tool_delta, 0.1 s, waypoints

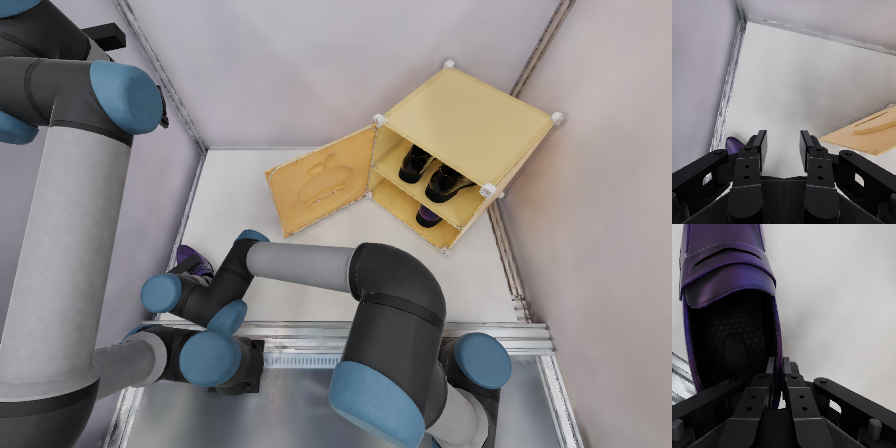R -348 851 271, 2 95 32, 80 -20 56, 6. L -385 434 494, 4 95 32, 98 -9 16, 30. Camera 960, -2 87 50, 100 2 0

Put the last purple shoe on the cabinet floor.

R503500496500501500495 L500499500500500499499
